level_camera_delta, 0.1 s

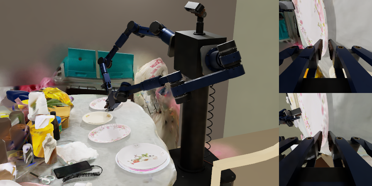R -207 828 2196, 27 61 -74, -16 79 59, 14. L -216 828 1968, -42 68 60, 28 73 -62, 15. Camera 851, 0 34 94, 100 0 0

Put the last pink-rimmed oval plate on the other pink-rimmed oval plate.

R500497501500501500508 L501497499499501501509
